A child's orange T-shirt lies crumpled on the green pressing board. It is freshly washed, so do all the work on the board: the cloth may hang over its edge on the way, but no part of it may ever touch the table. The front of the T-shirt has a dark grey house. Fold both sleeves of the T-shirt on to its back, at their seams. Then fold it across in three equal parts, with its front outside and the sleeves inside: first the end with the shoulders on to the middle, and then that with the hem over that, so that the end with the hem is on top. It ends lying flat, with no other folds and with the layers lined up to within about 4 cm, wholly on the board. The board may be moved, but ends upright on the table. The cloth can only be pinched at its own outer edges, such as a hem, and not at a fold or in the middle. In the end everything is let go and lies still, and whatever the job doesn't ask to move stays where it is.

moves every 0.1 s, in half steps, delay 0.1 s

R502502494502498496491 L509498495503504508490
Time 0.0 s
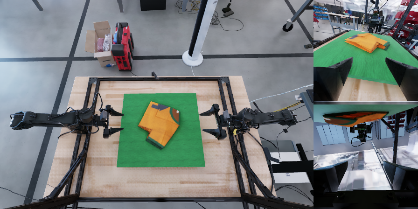C564 R553684313400501497503488401080 L452702320595531505509488401080

R503506488503496493491 L517498490505506515490
R502508484504496491479 L523494486508510518477
R502510484502496490484 L525496487508510518482
R504508484502496490490 L526496485509512519489
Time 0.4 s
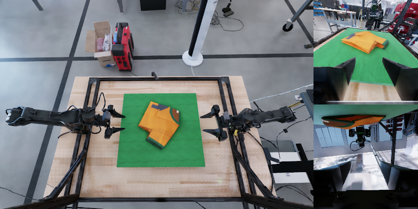C564 R554684310400506495504490401057 L456702318591541501504493400055

R504506491503498493500 L517498490505508513500
R503504488503496493484 L517496490505506515482
R503508488504496491484 L521500487508508518482
R502510484503496488490 L524496484509512521489
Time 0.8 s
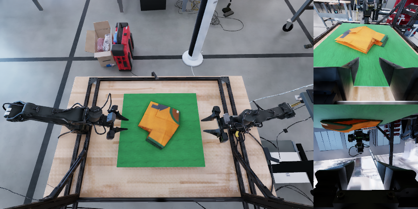C564 R555685308401511493506491401046 L459702316586550497499496400043

R502506490503498493500 L516498492505508513500
R502506490503498493500 L516498492505506513500
R504508486504496491500 L521500487506508518500
R505508483502494490500 L526498485509510521500
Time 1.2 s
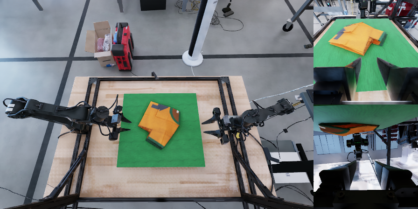C564 R555687305402518490509494401040 L464701313579561494492501400037

R502508490501496492500 L516500492505508513500
R502506490503498493500 L517500490505508513500
R504508486504496491500 L520500489508508518500
R505508483505496489500 L526498485509510521500
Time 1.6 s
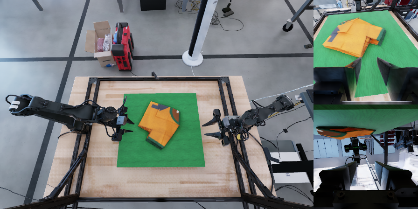C564 R556688303403522489510495401040 L467702311572569493487504401037

R502508490501498492500 L516500492505506513500
R503506488500496494500 L516498492505508513500
R503510488504496491500 L520500489508510516500
R505508483505494489500 L526498485509510519500
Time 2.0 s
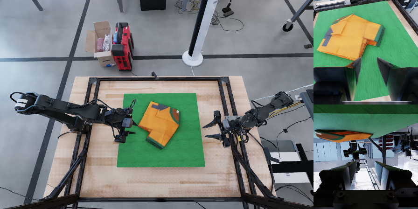C564 R557689301405528487512496401040 L471702309563577493481506402037

R503506488503498493500 L517500490505506513500
R503506488501498492500 L516500492505506513500
R503508488504496491500 L519502491508510518500
R504508484504494491500 L526498485509512521500
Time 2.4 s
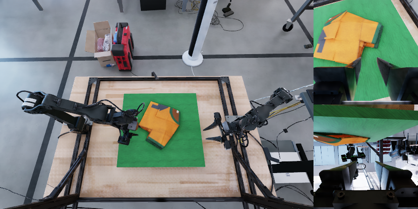C564 R557690298407535485515497401040 L475702306552585493473509404037

R503506488503496493500 L517498490505508513500
R503506488501498492500 L515498491505506513500
R504508486502498490500 L520500489506508518500
R504510484504496491500 L525498487509510521500
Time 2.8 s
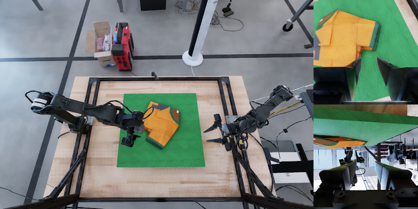C564 R558691295410540483517498402040 L479702304542591493466509406037

R504506491503496493500 L516500492505508513500
R503506488503496493500 L515500491505508513500
R504508484504496491500 L520500489508510518500
R505510483504496491500 L525496487509510521500
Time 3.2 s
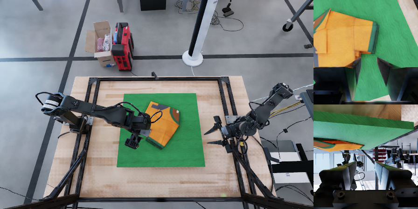C564 R559692293412545482520499402040 L482702302532594495460509409037

R502506490501498492500 L516498492505506513500
R503506488501496492500 L516498492505508513500
R505508483504496491500 L520498489508510518500
R507510479504496491500 L522496488509510521500
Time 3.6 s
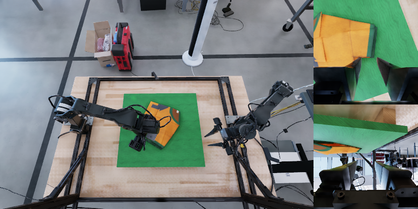C564 R560694290416551480523500403040 L486701299519598498452507412037

R503506488502498494500 L514496493506506511500
R502504494502498494500 L512500492503504508500
R501506498502498494500 L516504492503504508500
R502504496502498496500 L518502492503504508500
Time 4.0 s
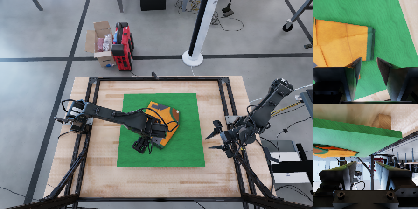C564 R560695288419555480524500403040 L489702297511599500449506414037

R501504498502498496500 L516502492503504508500
R502502496 L512502492504504506500
L511504494
L508508497
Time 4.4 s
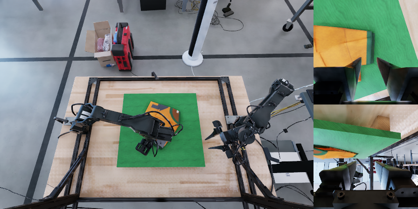C564 R560696287420556480525501403040 L492702295507600502446506416037

L507510499
L505510498
L505508498
L505508498
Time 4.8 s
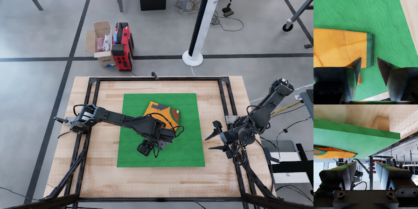C564 R560696288420557480525501403040 L493704295507600502446506416037

L505508498
L505506498
L502508501
L501508503
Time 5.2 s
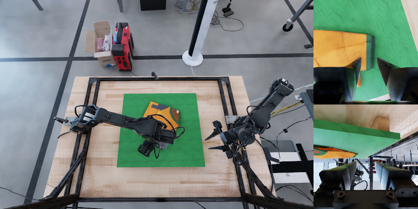C564 R560696288420557480525501403040 L494706294507600502446506416037

L501510503
L499510502
L499510502
L500510500
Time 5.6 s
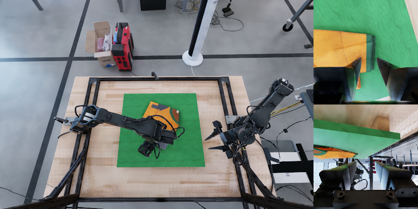C564 R560696288420557480525501403040 L494708294507600502446505416037

L502506501
L501500503
hold
hold
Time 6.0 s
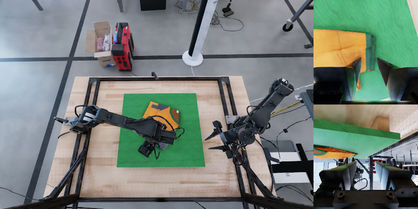C564 R560696288420557480525501403040 L494708294507600502446506416037

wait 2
L500498500500500500463
L500500500500500500463
L500500500500500500475
L500500500500500500489
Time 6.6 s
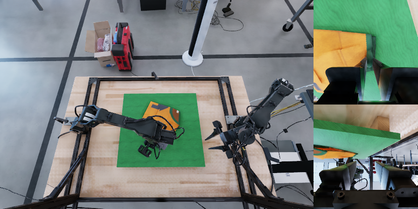C564 R560696288420557480525501403040 L494708294507600502446506416012

L500498500500500500489
L500498500500500500489
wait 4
L490500502500508500490
L479498504500516500490
L472498504500524500490
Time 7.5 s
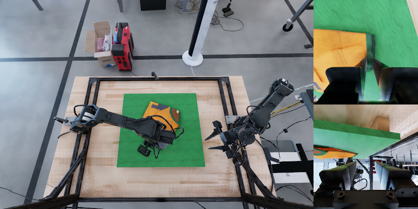C564 R560696288420557480525501403040 L492708295507600502442506419012

L472498506499524502490
L470496505499524502490
L481498503500516500490
L481500503500516500490
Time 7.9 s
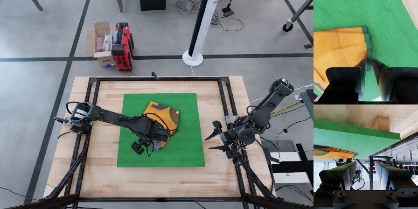C564 R560696288420557480525501403040 L487707296507600500431505428012

L475498503500520500490
L470498505500526500490
L479498504500518500490
L479500504500516500490
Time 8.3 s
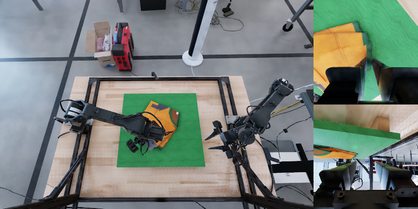C564 R560696288420557480525501403040 L483707297507600499422505438012

L477498503500518500490
L470498505500522500490
L477498503500518500490
L476500505500518500490
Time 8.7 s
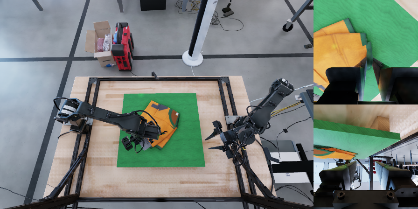C564 R560696288420557480525501403040 L477706298507600498414505449012

L474498504500518500490
L470498505500520500490
L473498502500520500490
L472500504500518500490
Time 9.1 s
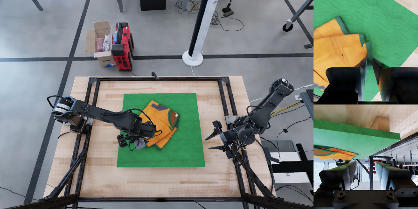C564 R560696288420557480525501403040 L472705299507600497408505461012

L472500504500518500490
L470498505500518500490
L470498505500520500490
L481500503499512502490
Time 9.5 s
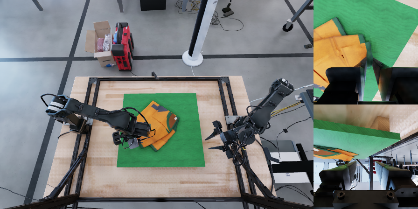C564 R560696288420557480525501403040 L467705300506600496404505473012

L483500504499512502490
L476500505498514499490
L470500505500516500490
L470500505500516500490
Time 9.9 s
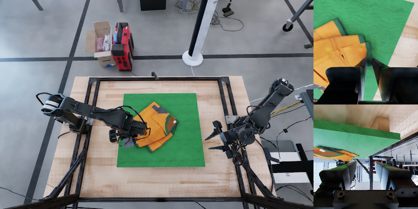C564 R560696288420557480525501403040 L463705301506600494402504480012

L475500503500514500490
L475500503500512500490
L476500505500512500490
L474502504500512500490
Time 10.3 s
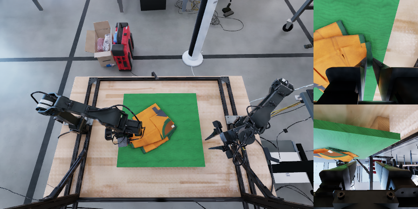C564 R560696288420557480525501403040 L457704301505600494401505490012

L477502503500512500490
L480500502500510500490
L484500502500508500490
L486502503499506502490
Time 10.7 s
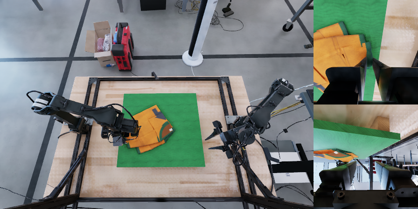C564 R560696288420557480525501403040 L453704302505600493400505497012

L487500501499506502490
L488500502500506500490
L488500502500506500490
L488502502
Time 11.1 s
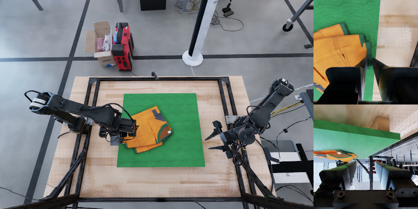C564 R560696288420557480525501403040 L451704303504600493400504501012

L488502502500504500490
L488500502500506500490
L488500502
L491500501500506500490
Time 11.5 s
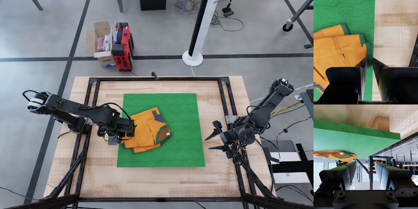C564 R560696288420557480525501403040 L449704303504600493400505504012

L488502502
L490500502500504500490
L490500502500504500490
L488500502500506500490
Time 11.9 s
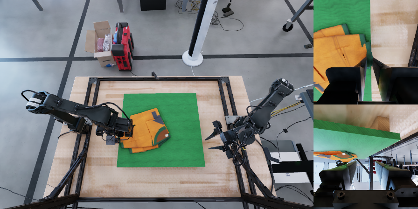C564 R560696288420557480525501403040 L447704303504600493400505507011

L488500502
L493500501
hold
hold
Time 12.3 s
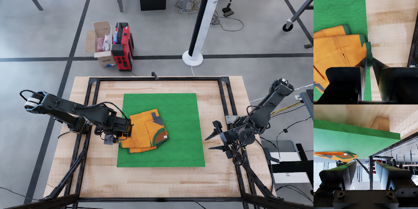C564 R560696288420557480525501403040 L446704304504600493401505509011

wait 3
L502488501
L506478500499502497490
L510474502
L508474501
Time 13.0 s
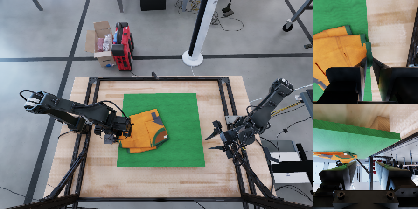C564 R560696288420557480525501403040 L447701304505600492401506510011

L508472501499498497490
L508470501
L508470501500500496490
L510470502
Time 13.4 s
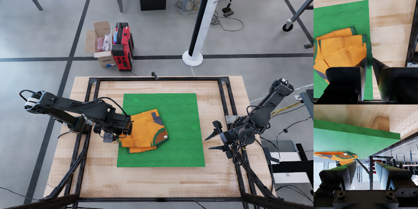C564 R560696288420557480525501403040 L448695304507599491401507509011

L510472502
L508470501501498498490
L508470501500498496490
L508470501
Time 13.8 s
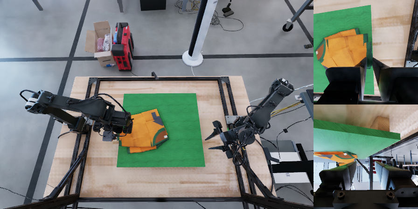C564 R560696288420557480525501403040 L450690304509599492401509509011

L507472503
L509472504501500498490
L510472502
L511472500500500496490
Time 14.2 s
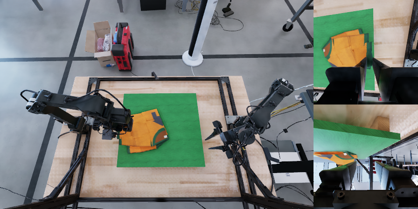C564 R560696288420557480525501403040 L452684305510599491401511508011

L510470502
L510472502
L512472503499500497490
L514472502500498496490
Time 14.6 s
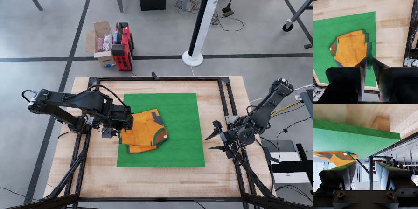C564 R560696288420557480525501403040 L454678305512599491401513508011

L514472502500498496490
L514474504500500496490
L514474504500500496490
L516476502500500494490
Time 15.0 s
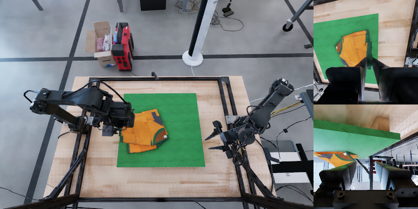C564 R560696288420557480525501403040 L456673306515598491402516507011

L518476503501500492490
L522476505499500491490
L521478507499498491490
L520476504499498491490
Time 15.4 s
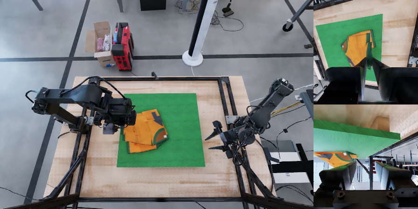C564 R560696288420557480525501403040 L460669306521597491403522507011

L520478504500500494490
L523478503499500493490
L524480506499500491490
L524480506499500491490
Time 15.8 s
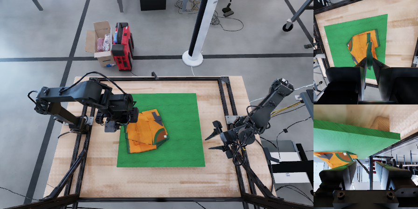C564 R560696288420557480525501403040 L464664307526596490404527506011

L524480504501500492490
L526482504500498494490
L524484504499500493490
L526484506499500491490
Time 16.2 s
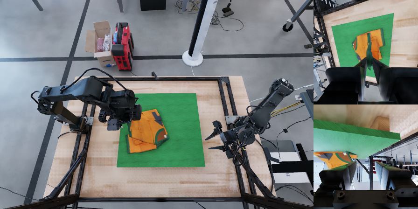C564 R560696288420557480525501403040 L469661308531595490405531506011

L526484504499500491490
L526482504499500491490
L526484506499498491490
L528488505499498491490
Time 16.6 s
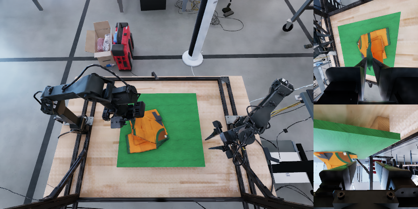C564 R560696288420557480525501403040 L474658309537593490407537506011

L530490506499500491490
L530488506499500491490
L528488505499500491490
L528490505501500492490
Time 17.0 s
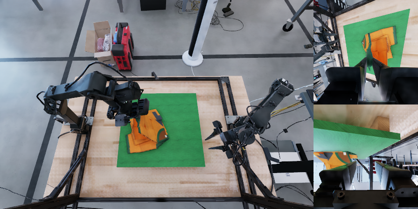C564 R560696288420557480525501403040 L480656310542590490410543505011

L530490506499500491490
L532492507499500491490
L530490506499498491490
L528490505499500491490
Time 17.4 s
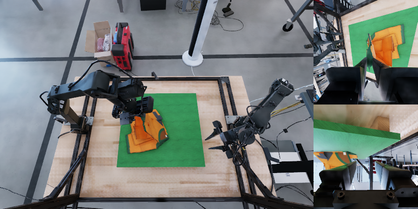C564 R560696288420557480525501403040 L485655311546588489412547505011

L530492506501500492490
L532494507501500492490
L530494506499500491490
L530492506499500491490
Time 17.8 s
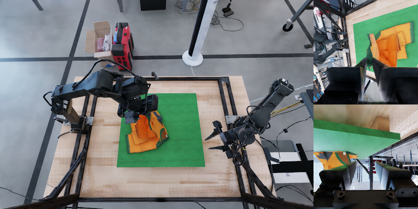C564 R560696288420557480525501403040 L491653312551585490415552504011

L530492506499498491490
L530492506499498491490
L532496507499500491490
L532496507499500491490
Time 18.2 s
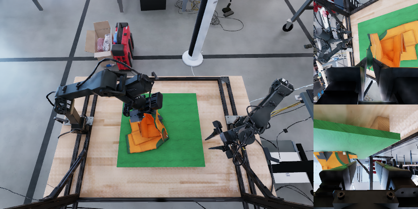C564 R560696288420557480525501403040 L498652313557582489418557503011

L530496506501500492490
L530496506501498492490
L530498506499498491490
L532500507499500491490
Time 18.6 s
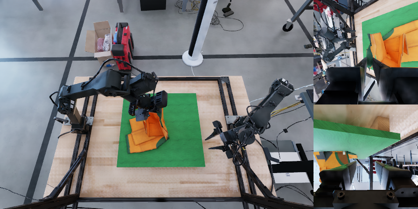C564 R560696288420557480525501403040 L503652314561579490421561503011

L533500505499500493490
L532498507500500494490
L530498506501500492490
L530502506499500491490
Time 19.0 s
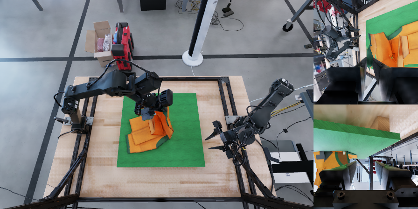C564 R560696288420557480525501403040 L510652316565575490425566503011

L530506506499498493490
L530508506500498494490
L530504506500500494490
L530504506500500494490
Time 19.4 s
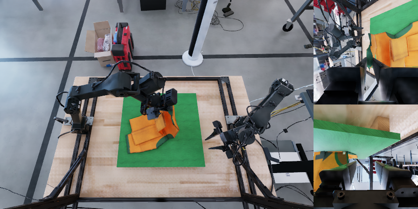C564 R560696288420557480525501403040 L516653317569572490428569502011

L530506506499500493490
L528508505499498491490
L528510505500498494490
L530510506500498494490
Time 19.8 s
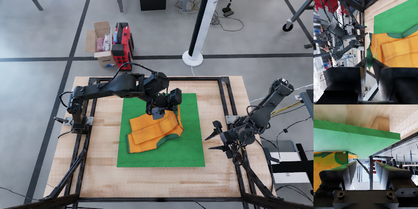C564 R560696288420557480525501403040 L521655318572569490431572502011

L530508506500500494490
L528508505500500494490
L528508505499500493490
L528510505499498493490
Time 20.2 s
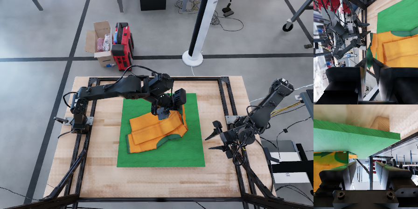C564 R560696288420557480525501403040 L527657319575565490434575501011

L528510505500498494490
L528510505
L527510507500498494490
L527512507500498494490
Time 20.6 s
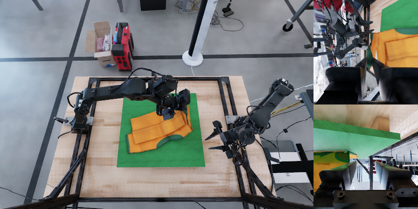C564 R560696288420557480525501403040 L532659320577563491437578501011

L526514504500500494490
L526512506
L526514504500498496490
L521518502
